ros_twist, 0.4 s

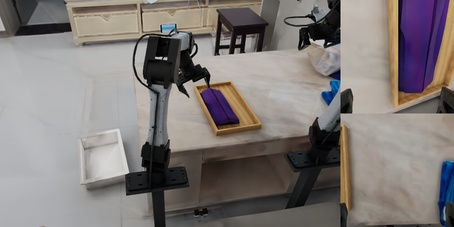R 275 -338 299, 48 0 -88, -1 -100 0, 98. L 331 78 114, -2 -39 -92, 6 -92 38, 88. Camera -625 332 789, 77 -11 -63, -15 -99 -1

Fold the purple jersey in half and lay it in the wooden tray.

right_twist: {linear: {x: 0.000, y: 0.000, z: 0.000}, angular: {x: 0.00, y: 0.00, z: 0.00}}
right_gripper: {position: 0.098}
left_twist: {linear: {x: -0.001, y: 0.000, z: -0.002}, angular: {x: 0.01, y: 0.02, z: 0.00}}
left_gripper: {position: 0.088}
